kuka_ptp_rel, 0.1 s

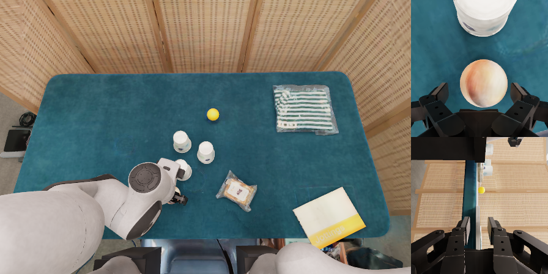R joints -75 60 -30 -125 48 71 27, 56 -449 5, 80 60 0, 0 0 100, 26. L joints -37 -2 7 -172 2 171 -57, 262 93 41, 0 0 -100, -35 -94 0, 85. Camera 161 -41 851, 37 0 -93, -1 -100 -1

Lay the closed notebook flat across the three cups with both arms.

R: PTP_REL {A1 0.65, A2 -0.41, A3 0.46, A4 -1.17, A5 0.67, A6 0.66, A7 -0.16}
R: GRIP(25.7)
L: GRIP(84.7)
